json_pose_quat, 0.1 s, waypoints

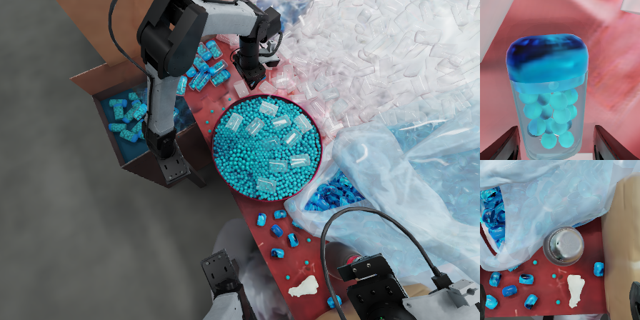R 275 -274 307, 48 -1 -88, 0 -100 1, 98. L 352 329 15, -2 -8 -100, 5 -100 8, 51. Camera 118 -70 723, 11 22 -97, 89 -45 0
{"right": {"position": [0.275, -0.274, 0.307], "rotation": [0.007, 0.969, 0.001, 0.247], "gripper": 0.098}, "left": {"position": [0.352, 0.329, 0.015], "rotation": [0.040, 0.999, 0.025, -0.009], "gripper": 0.051}}

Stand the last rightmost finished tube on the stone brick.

{"left": {"position": [0.372, 0.338, 0.022], "rotation": [0.005, 0.999, 0.038, -0.035]}}
